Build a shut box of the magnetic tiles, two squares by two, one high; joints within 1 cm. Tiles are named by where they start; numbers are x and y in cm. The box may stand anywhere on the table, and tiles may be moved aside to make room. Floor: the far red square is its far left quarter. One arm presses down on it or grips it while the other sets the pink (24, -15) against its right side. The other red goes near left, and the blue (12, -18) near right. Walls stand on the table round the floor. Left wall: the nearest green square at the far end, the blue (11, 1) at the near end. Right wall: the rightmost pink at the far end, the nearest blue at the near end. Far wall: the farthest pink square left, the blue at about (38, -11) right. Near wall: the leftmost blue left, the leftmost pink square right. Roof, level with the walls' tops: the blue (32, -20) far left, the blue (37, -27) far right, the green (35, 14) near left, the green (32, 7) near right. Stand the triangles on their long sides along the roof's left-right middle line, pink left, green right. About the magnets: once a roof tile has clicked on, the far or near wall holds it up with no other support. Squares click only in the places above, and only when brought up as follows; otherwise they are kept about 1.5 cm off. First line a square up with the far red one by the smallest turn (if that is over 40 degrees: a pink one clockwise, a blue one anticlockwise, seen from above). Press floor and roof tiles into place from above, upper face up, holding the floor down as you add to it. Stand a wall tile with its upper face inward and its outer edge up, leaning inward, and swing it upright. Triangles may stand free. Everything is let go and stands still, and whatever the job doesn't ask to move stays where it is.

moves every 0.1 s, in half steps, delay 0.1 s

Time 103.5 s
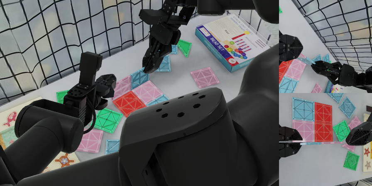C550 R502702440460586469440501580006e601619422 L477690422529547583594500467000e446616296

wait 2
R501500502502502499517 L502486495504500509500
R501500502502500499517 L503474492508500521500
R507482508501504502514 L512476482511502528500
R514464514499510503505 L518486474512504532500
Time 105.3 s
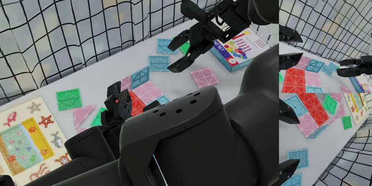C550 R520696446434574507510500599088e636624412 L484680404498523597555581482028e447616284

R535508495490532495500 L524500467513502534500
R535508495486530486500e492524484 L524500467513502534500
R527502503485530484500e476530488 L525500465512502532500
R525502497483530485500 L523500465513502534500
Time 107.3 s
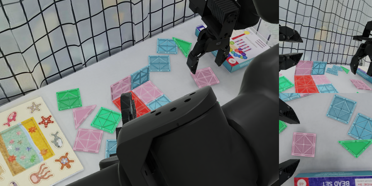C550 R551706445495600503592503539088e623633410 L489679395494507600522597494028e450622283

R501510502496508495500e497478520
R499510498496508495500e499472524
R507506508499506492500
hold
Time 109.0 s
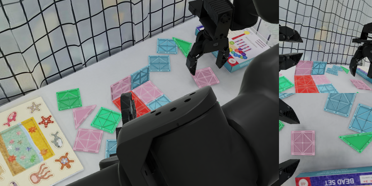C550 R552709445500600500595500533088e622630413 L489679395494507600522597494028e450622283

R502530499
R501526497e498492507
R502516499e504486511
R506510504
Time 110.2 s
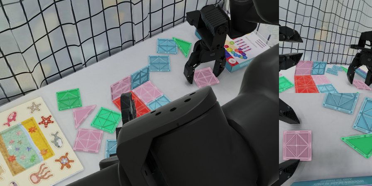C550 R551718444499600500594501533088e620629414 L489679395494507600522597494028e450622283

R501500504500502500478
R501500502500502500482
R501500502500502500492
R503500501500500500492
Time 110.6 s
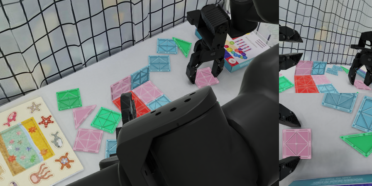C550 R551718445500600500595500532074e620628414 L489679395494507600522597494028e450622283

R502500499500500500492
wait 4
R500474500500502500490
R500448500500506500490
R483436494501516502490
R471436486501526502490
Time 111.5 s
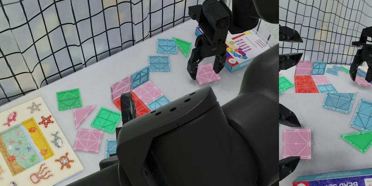C550 R552713445500600500595500530074e622627415 L489679395494507600522597494028e450622283

R473454480501522502490
R465464475501522502490e497488510
R452466465498526501490e485488512
R456468474500520500490
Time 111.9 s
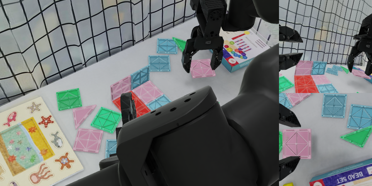C550 R545703441500600500600500509074e623627415 L489679395494507600522597494028e450622283

R450472470501520502490
R443474464500526500490
R448478464499522503490e469482519
R451476472502520499490
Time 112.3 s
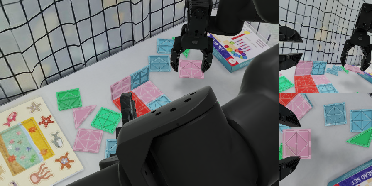C550 R536697434500600500600500491074e617627416 L489679395494507600522597494028e450622283

R447472469502526499490
R448476466501520502490
R450476470501520502490
R445474468500526500490e439468519
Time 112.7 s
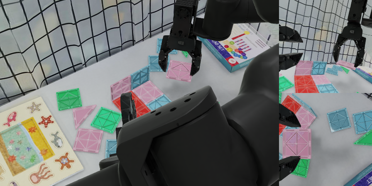C550 R528694429500600500597500476074e611624419 L489679395494507600522597494028e450622283

R449474468502520499490e442468516
R449472473504518500490 L513502499502502506500
R445474468502524499490 L525502499505506513500
R450478470500520500490 L527504498502506512500
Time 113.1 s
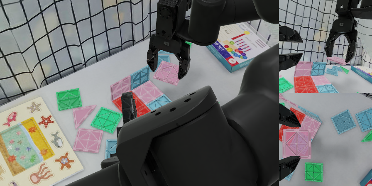C550 R517689422500600500590500457074e598619421 L491678395495506600519598495028e450623283

R457478478502518499490 L525506499502504512500
R462482480502520499490 L526504501502506512500
R462482480503516501490 L525504499502506510500
R471486486501512502490 L516504498502504510500
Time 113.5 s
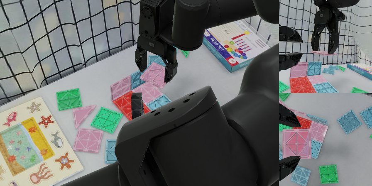C550 R509685417500600500584500445074e587616420 L496679395498503600511599497028e451625286

R481490490500508500490e471472503 L513502499503502507500
R484492493500508500490e472466506 L511504500500502506500
R485488499504506499490 L511504500500502506500
R484490498502506499490 L511502500502502506500
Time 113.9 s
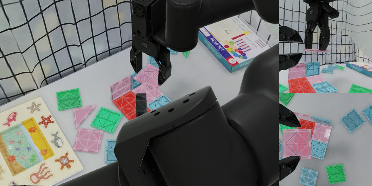C550 R505683414500600499579500438074e581612420 L499679395500502600505600498028e452626287

R487494494 L511502500502502506500
R487494494500506500490e480482499 L511502500
R487492494502506499490e478478500 L511504500500502504500
R487490501504504500490 L508504499
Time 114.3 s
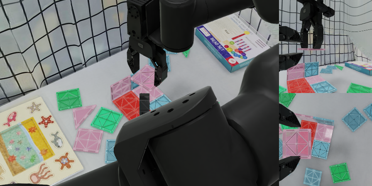C550 R503682413500600499576499435074e578610420 L501679395501500600502600500028e453627288

R494496500 L504504500
hold
hold
hold
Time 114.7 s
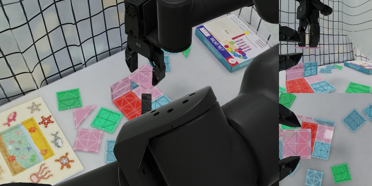C550 R501682413500600500575500434074e576609419 L502679395502500600501600500028e453628289

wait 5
L500500522
L502500544503500501500
L501496558
L501498558
L498498535502500499471
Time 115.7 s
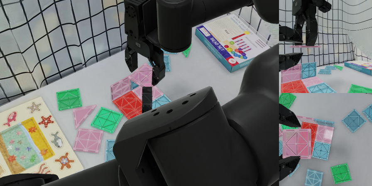C550 R501682413500600501575500434074e576608419 L502680401502500600500600500028e454630294

L499496513502500499471
L498500501500500500479
L500502500500500500494
L500502500500500500494
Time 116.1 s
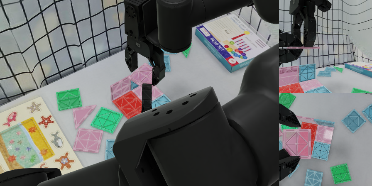C550 R501682413500600501575500434074e576608419 L502679406502499600500600501006e455630296

L500502500500500500494
R499500498498500501515
R499500498498500501515
R500500500500500500512
R503502501500500500505
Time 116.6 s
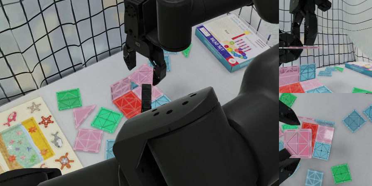C550 R501681413500600500575500434085e576608419 L502680406502499600500600501006e455630296

hold
hold
hold
hold
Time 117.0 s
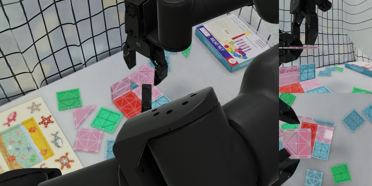C550 R501681413500600500575500434088e576608420 L502680406502499600500600501006e455630296

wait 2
L500504504500498483494
L500508506498494467494
L495508510498492462494
L495508510500494461494
L493508509501494463494
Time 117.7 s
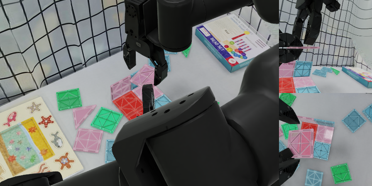C550 R501682413500600500575500434088e576608420 L503681407499500600523597500006e456632295

L493508509499494464494
L495510510498494462494
L495508510498494462494e516516485
L495510510498492462494e516518485
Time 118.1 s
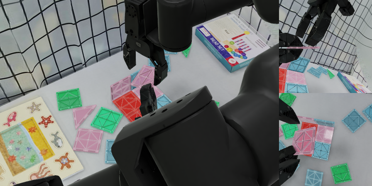C550 R501681413500600500575500434088e576608420 L503683409496502600549587500006e458634293

L495512508498492462494
L497510510499494464494
L495510510499494464494
R500480500502496499500 L497510510498494462494
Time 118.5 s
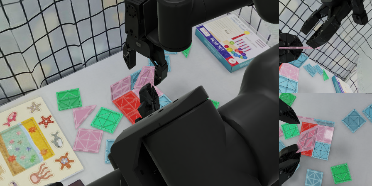C550 R501681413500600500575500434088e576608420 L503685411492505600571570502006e460637291

R500458500503494501500 L497510510498494462494
R495458504506480504500 L497510510498494462494
R496472506509468507500 L497512510498494462494
R498482507510462509460 L497512510498494462494e522518490
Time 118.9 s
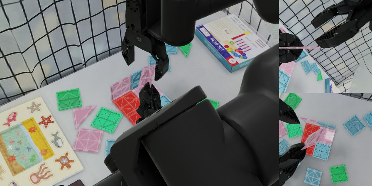C550 R501676412498600502582503442088e578605422 L503687412490509599588547504006e463639291

R499484509509462507460 L497512510498494462494e524520489
R498488516509462507460 L497512508500492461494
R496492519510464509460 L497512508498492462494
R497500520509464507460 L498512507498494462494
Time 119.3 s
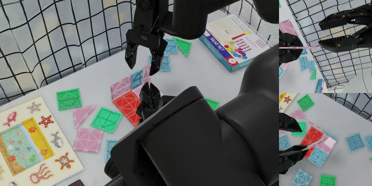C550 R500673414490599507594512467045e584603425 L503690414489513599597521508006e467643290

R496504519509462507461 L497510510498494462494
R496506519509464507475 L497512510498494462494
R498508518511466506490 L499510509498494462494
R496510517511464506500 L498512507498494462494
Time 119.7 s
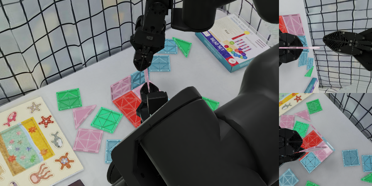C550 R498674417482598509598519495000e591601427 L503692416489517598599493512006e470645289

R498510518509462507500 L498512507501494463494
R498510522509464507500 L498512507499494464494
R498512522509466507500 L498514507498494462494
R496512519511466506500 L498510507500494461494e521512488
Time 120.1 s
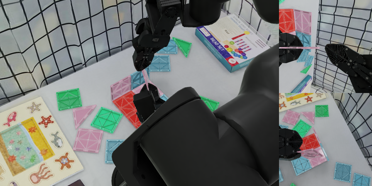C550 R497676419474596509595524520000e596599428 L503694417491521597594469516006e473647289

R499512520511464506500 L498512507498494462494e523512487
R499512520509464507500 L498512505498494462494
R500512522509466507500 L498508507498494462494
R497512520511466506500e509500501 L498510507498494462494
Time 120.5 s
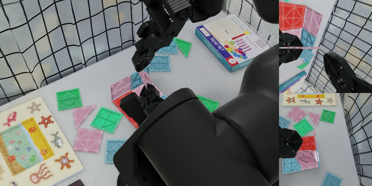C550 R496678421466594507584527546000e599597429 L503697419493524597581444519006e477649287

R497512520511464506500e506502500 L500510506500494461494
R496512517507466508500 L500510504500494461494
R498512518509466507500 L500510504498494462494
R499512520511464506500 L500510504498494462494
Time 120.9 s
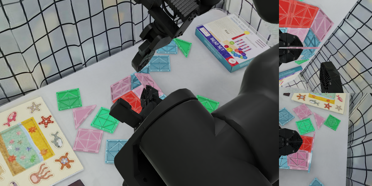C550 R495681423458591503567528569000e600596430 L504699420496526596561424523006e479650286

R496512519509464507500 L500510504499496464494
R496512519509466507500 L499520503500496472494
R496510519511466506500 L496526501499496481494e520508497
R496510517511464506500 L499522498498498490494
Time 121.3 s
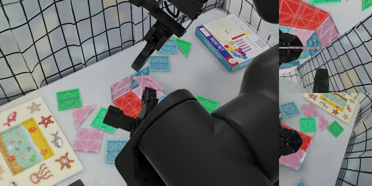C550 R494684426452588496541526587000e600594430 L504703421500528596538411526006e481651285

R496510517509464507500 L497508499
R498512516509464507500e495504498
R498514516511464506500e495506498
R494514511509466507500
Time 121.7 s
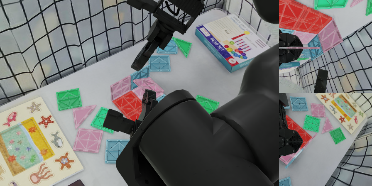C550 R493686428449585489514521597000e599593430 L504705421500528596535410526006e483652285

R495514510508466505500
R496512512508468505500
R494510513509470507500
R497510510507476506500
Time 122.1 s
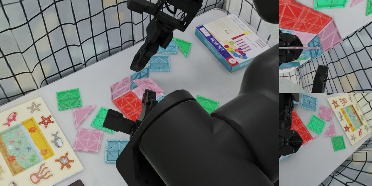C550 R492688430449584481488515598000e597593430 L504705421500528596535410526006e483652285

R499510509506478504500
R497510510507474506500
R497508510506478504500
R501506508504490500500
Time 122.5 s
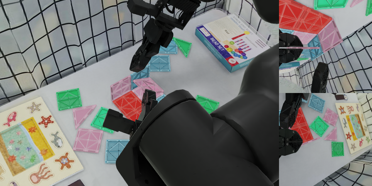C550 R492690431449582475472511595000e597594430 L504705421500528596535410526006e483652285

R498502505e502508499
R497498503e502508499
hold
hold
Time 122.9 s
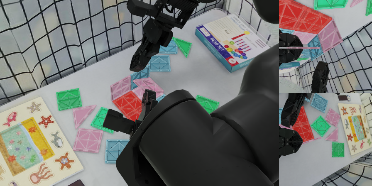C550 R492691431450583475467509594000e596595429 L504705421500528596535410526006e483652285

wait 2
R499506503504484505500
R498512505507468508500
R503522507508464505500
R502522506508468505500
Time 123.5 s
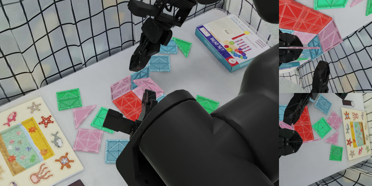C550 R491691432450582471456505590000e596596429 L504705421500528596535410526006e483652285

R501516504506480504500
R503516501503492501500
R502516499500494500500
R502518499
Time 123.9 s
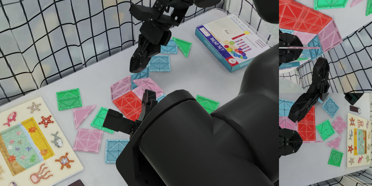C550 R491694433453582467443500582000e593598428 L504705421500528596535410526006e483652285

R503518501502496499500
R502512499
R504508499
R506508498
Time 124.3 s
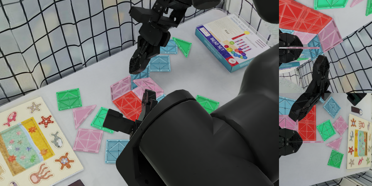C550 R491696433453581466440499580000e592599428 L504705421500528596535410526006e483652285

R506508498
R506508498
R506508498
R506508498
R506508498
R506508498 L502512499
R506508498 L504522499
R506508498 L503518497
R506508498 L506512504
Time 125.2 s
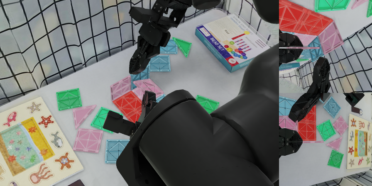C550 R491696433453581466440499580000e592599428 L504707421500528596535410526006e484652286

R506508498 L509508512
R506508498 L508506516
R506508498 L508506514
R506508498 L505504509
